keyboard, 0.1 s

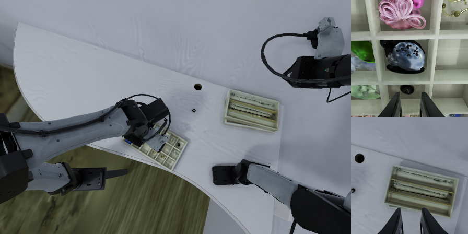R 338 355 233, 1 88 47, 100 -1 -1, 19. L -84 634 117, -1 100 0, -51 0 -86, 20. Camera 668, 7 95 29, 100 -7 0

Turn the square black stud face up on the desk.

L> d2 r8 w1 q1 x1
